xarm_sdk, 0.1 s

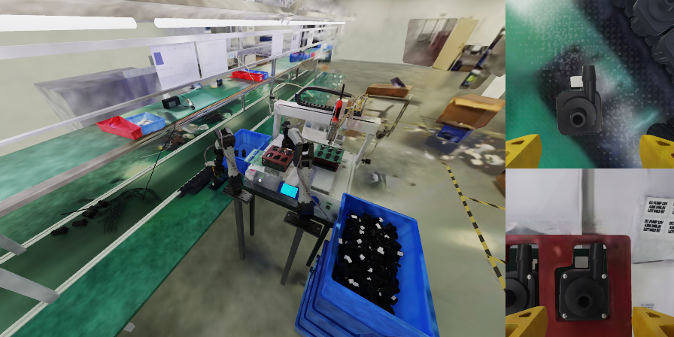R 437 40 331, 49 -1 -87, 1 -100 1, 50. L 117 524 126, -28 24 -93, 61 79 2, 58. Camera -639 -262 1052, 66 38 -64, 50 -87 0
right.set_servo_cartesian([437.1, 39.8, 330.7, 179.3, -29.1, 0.8])
right.set_gripper_position(451)
left.set_servo_cartesian([116.9, 523.9, 126.0, 178.7, -21.6, 142.8])
left.set_gripper_position(523)

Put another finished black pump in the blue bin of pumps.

right.set_servo_cartesian([441.9, 41.9, 335.7, 179.2, -30.8, -0.3])
right.set_gripper_position(440)
left.set_servo_cartesian([106.6, 521.3, 118.4, 181.3, -23.2, 142.2])
left.set_gripper_position(528)
